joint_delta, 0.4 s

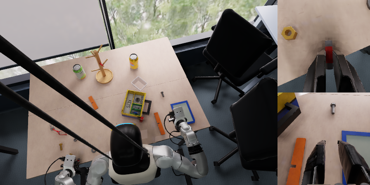R joints 27 -58 -39 -38 70 44 3, 244 -253 100, 82 18 -54, 21 -98 -1, 18. L joints 58 27 50 -25 -19 22 -56, 40 321 13, 56 -14 -82, -25 -97 0, 9. Camera -87 -39 1041, 46 -3 -89, -11 -99 -2

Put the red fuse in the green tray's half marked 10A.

R500500500500500500500501 L508540547451414584472491
